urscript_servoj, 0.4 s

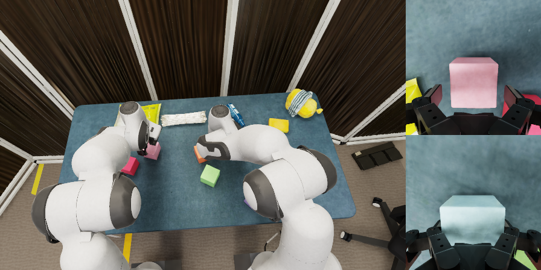R joints 10 26 6 -122 -4 148 47, 552 -89 43, -1 0 -100, -96 -29 0, 66. L joints 0 20 -1 -123 1 144 63, 571 240 87, 0 0 -100, -94 33 0, 85. Camera 67 -1 1129, 46 -2 -89, -8 -100 -2
servoj([0.1766, 0.4615, 0.1046, -2.1208, -0.0784, 2.5760, 0.8255]) # right
rq_move(57) # right
servoj([0.0023, 0.3575, -0.0182, -2.1478, 0.0092, 2.5081, 1.0977]) # left
rq_move(1) # left

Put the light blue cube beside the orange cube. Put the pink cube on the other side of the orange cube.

servoj([0.1766, 0.4627, 0.1046, -2.1195, -0.0784, 2.5762, 0.8264]) # right
rq_move(87) # right
servoj([-0.0014, 0.3575, -0.0158, -2.1477, 0.0087, 2.5081, 1.0977]) # left
rq_move(0) # left
